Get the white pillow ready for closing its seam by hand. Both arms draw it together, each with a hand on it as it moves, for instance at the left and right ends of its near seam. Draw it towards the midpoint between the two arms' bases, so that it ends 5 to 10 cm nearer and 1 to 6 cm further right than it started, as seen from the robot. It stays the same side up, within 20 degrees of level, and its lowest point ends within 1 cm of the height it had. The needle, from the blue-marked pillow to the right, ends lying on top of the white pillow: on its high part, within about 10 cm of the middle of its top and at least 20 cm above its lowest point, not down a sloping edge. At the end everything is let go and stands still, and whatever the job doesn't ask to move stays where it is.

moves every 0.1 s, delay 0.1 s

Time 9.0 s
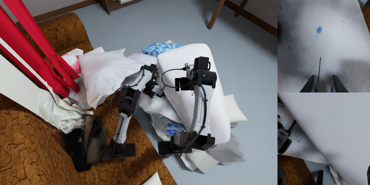C560 R558671361497590543600501505098 L518727374524596485449499414020

L503508503
L503505503
L503505504
L503505504
L503505504
L503504503
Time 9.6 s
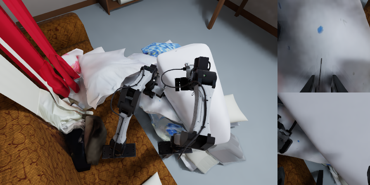C560 R558671361497590543600501505098 L518728374524596485449499414020

L503504503
L503503503501498499481
L503503503501498499481
L501503500499498500494
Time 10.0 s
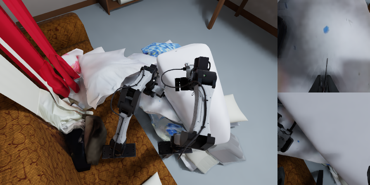C560 R558671361497590543600501505098 L519728375526596487449502414003

L499503497
L499502497
L499502497
L499495497
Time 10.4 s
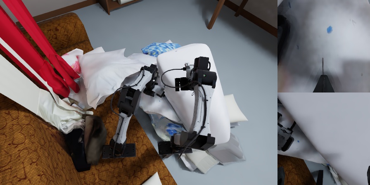C560 R558671361497590543600501505098 L519728376526596488451502413000

L499488497
L495472497
L491456496
L487446497
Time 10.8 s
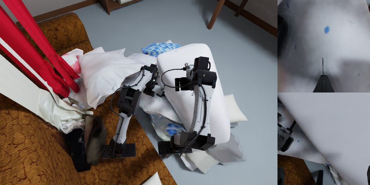C560 R558671361497590543600501505098 L519726375525596486451501413000

L483444497
L485457496
L486469496
L490478497
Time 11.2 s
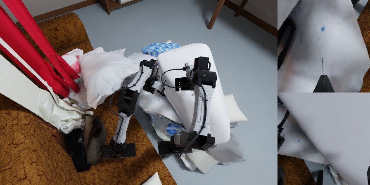C560 R558671361497590543600501505098 L517716375525596485452499413000

L493481499502502499500
L494481501503502498500
L495481502504502498500
L496482503504501498500
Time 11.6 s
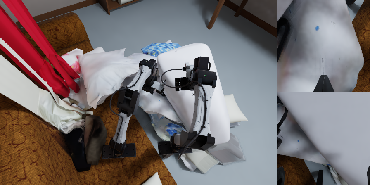C560 R558671361497590543600501505098 L516715373524596483451497413000

L497484503504501498500
L498487501503501498500
L499490500
L500493500
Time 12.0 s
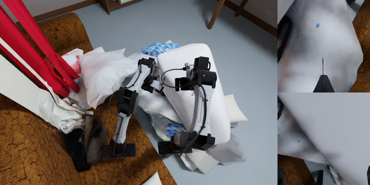C560 R558671361497590543600501505098 L515713374525596485450499413000

L501496500
hold
hold
hold
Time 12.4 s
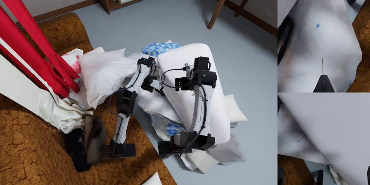C560 R558671361497590543600501505098 L515711374525596486450501414000

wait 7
L493495501500495499500
L486489502501490499500
L466474503502479497500
L451462504503469495500
L441453507504462493500
L439451509505458492500
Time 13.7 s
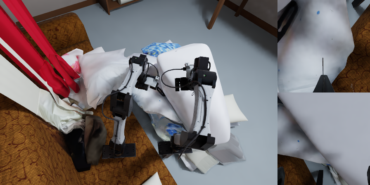C560 R558671361497590543600501505098 L506704374529595492464503407000

L445459510503457492500
L450467511501458492500
L458476516499458491500
L463481521500457491500
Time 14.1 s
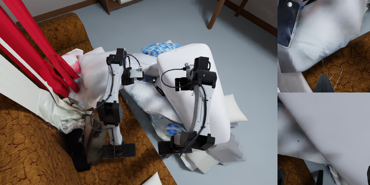C560 R558671361497590543600501505098 L483685376535592517513513402000

L466480526502456491500
L468477531506455491500
L467474535508454491500
L464473538509454492500
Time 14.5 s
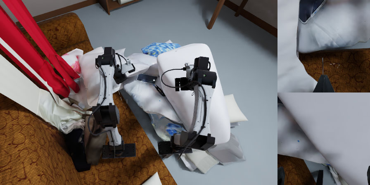C560 R558671361497590543600501505098 L472680380532590529553508416000

L461474540509453493500
L459474541509452494500
L456477546509451495500
L454481551509451495500
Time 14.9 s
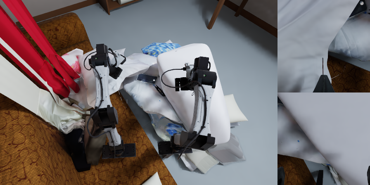C560 R558671361497590543600501505098 L462673386522586545584506447000

L451492566509451495500
L448508578506451494500
L454518575504458495500
L460519564504465496500
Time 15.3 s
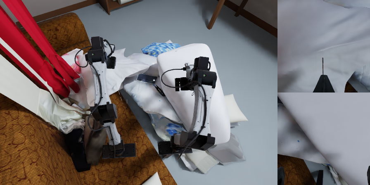C560 R558671361497590543600501505098 L451667400505582557599503487000

L471521542503476499500
L479522528504484501500
L485524521503490502500
L487521520504493503500
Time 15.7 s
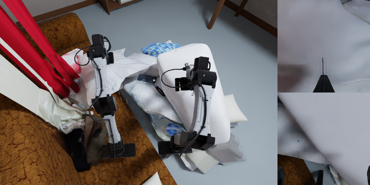C560 R558671361497590543600501505098 L446675409498584555600498507000

L488502521509494504500
L488493519511495504500
L488493518510495504500
L489494516508496504500
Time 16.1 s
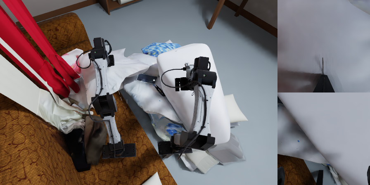C560 R558671361497590543600501505098 L445681410497584554600498509000

L489492515508496504500
L489493514507496504500
L489493514507496504500
L489493513507496504500
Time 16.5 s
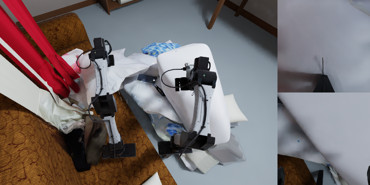C560 R558671361497590543600501505098 L445680411497584555600498509000

L491494512506496503500
L493495510505497502500
L496496507504498501500
L498498504
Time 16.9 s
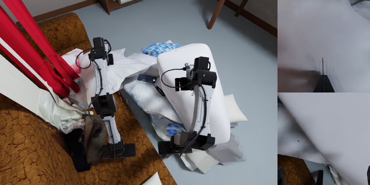C560 R558671361497590543600501505098 L443679413493581558599501512000

hold
hold
L501497499
L501498499
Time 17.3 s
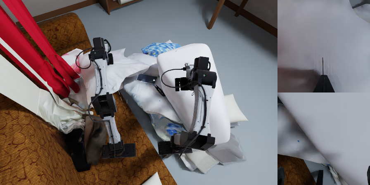C560 R558671361497590543600501505098 L442680415492580559599501513000

L501498499
L501498499
L501498499
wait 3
L501499499499500500519
L501499499499500500519
L501499499500500500514
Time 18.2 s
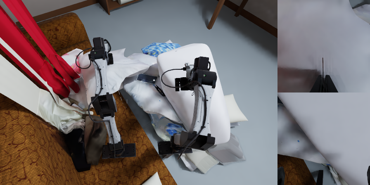C560 R558671361497590543600501505098 L442679414492580559599501513005

L501502499
L501504499
L501504499
L501504499
L501504499
L501504499
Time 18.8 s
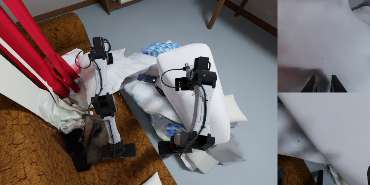C560 R558671361497590543600501505098 L442678414492580560599501513019

L501503499
hold
hold
hold
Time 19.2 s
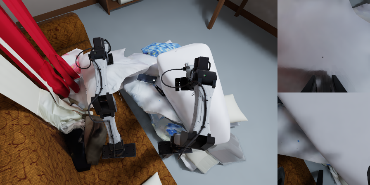C560 R558671361497590543600501505098 L442679414492580559599501513019

hold
hold
hold
hold
R491498501502497499488 L499490501
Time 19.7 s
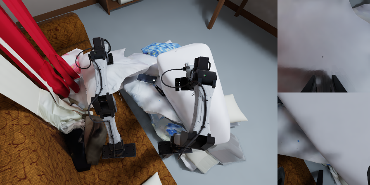C560 R558671361497590543600501505098 L442679414492580559599501513019

R481496502504494497488 L499480501
R458493506510484492460 L499466487500502503507
R441489509516477487465 L499469474498503505507
R442491517522471479479 L496504445493506512526
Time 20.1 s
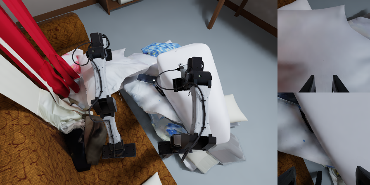C560 R548672361494590544598498518062 L442666413490575566599501513023

R453494528527470472500 L493520422494509518523
R468501539530470466500 L490515408501513524534
R475502547532469463500 L484493421514515528523
R477499550535467461500 L480497434515517532534
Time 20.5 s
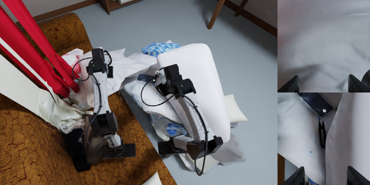C560 R529676365495581558581470550051 L444675383486582556599515504063

R476492551537465461500 L478512438511518535522
R473488551538463461500 L473534454503519542514
R470484551539462462500 L469548466497521549500
R469486556538462462500 L467554478494521554505
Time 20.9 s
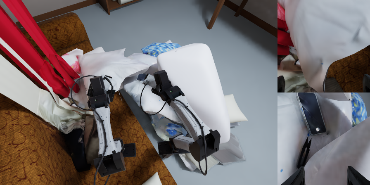C560 R521685376494566575541433562051 L439684357471570565589545490092

R468489561537463463500 L465553484493521556500
R473492564531471470500 L467539489495518551500
R480494561525478478500 L470525494498516546500
R488487548520487487500 L476507501501513536500
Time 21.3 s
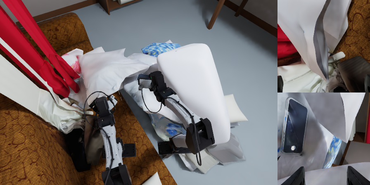C560 R513690391485549586495413549051 L432708345455561565556576467096

R492482535517491493500 L482499504501510528500
R492477522514494498500 L488489508502507518500
R495475515512496500500 L492488509502504512500
R496478511509497501500 L494490508502502507500
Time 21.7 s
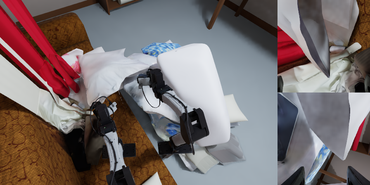C560 R511692400482542589482410540051 L428711344447550569533586462096

R497481509507498501500 L496494506501501505500
R498483508506499502500 L496497504500501503500
R498483508506499502500 L497498503
R498485508506499502500 L498500503
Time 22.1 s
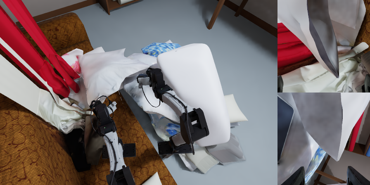C560 R510690401481540590482409537051 L427709345446547570529588463096

R498489506504499501500 L499500503
R499495503
hold
hold
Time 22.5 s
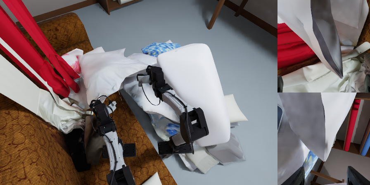C560 R510687402479536591483407532051 L427708346446546571527589463096

hold
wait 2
R499504507 L498503503
R497506514 L495506507
R495509522 L492510511
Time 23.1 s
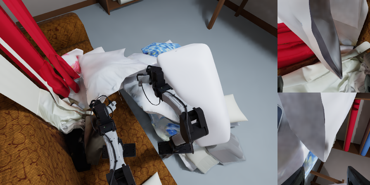C560 R510687403479536591483407533051 L426709346445546570528589463096

R494509525 L491512514
R494507524 L492512516
R494505522 L492510517503502501500
R495502518 L493508518504502501500
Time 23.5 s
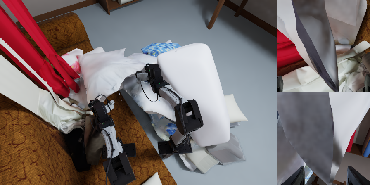C560 R508692411480538590482408534051 L422715349445550567530587460096

R496501515 L493506518505502501500
R497500510 L494503517505502501500
R498500506 L494503515504502501500
R498500503501500501492 L496501512504502501500
